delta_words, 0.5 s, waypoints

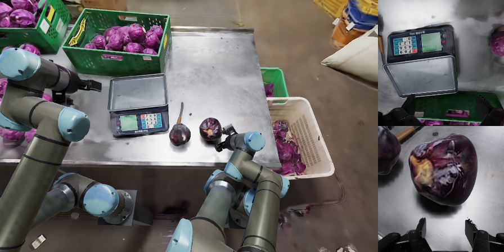R 171 956 427, -23 89 39, 86 0 52, 60. L -390 609 501, 3 87 48, -100 1 4, 88. Camera 1032, 0 87 48, 100 0 0

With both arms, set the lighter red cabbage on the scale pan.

R up 1 tipaway 0 L right 140 down 68 away 84 tipnear 17 ccw 5 tipright 11
